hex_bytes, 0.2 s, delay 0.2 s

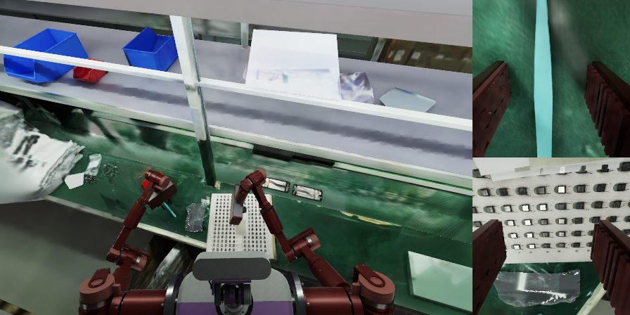R -47 1095 501, -23 97 2, -7 1 -100, 45. L -421 1204 615, 0 100 0, 73 0 68, 40. Camera 1217, -2 79 62, 100 2 0

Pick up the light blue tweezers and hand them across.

8008008008008008008657FF7FD7F37EC80F7FFAB8
